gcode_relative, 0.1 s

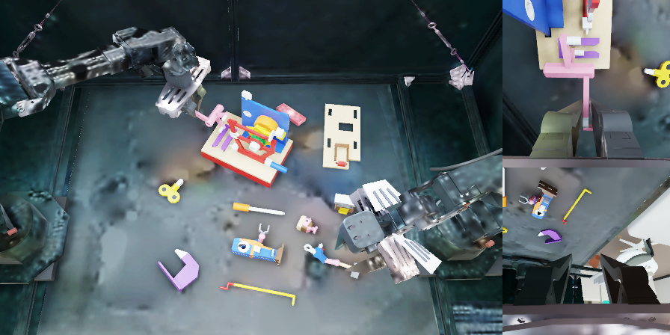R -108 -186 229, -22 58 -78, -93 -36 -1, 35. L 262 97 112, -6 -5 -100, -88 48 2, 5. Camera -313 -21 961, 45 -1 -89, -1 -100 1

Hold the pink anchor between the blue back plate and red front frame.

T1 G91 G1 X0.0 Y0.0 Z0.0 A0.0 B0.0 C0.0 S35.6
T2 G91 G1 X-1.9 Y-3.3 Z-1.2 A-0.1 B0.1 C0.1 S0.0
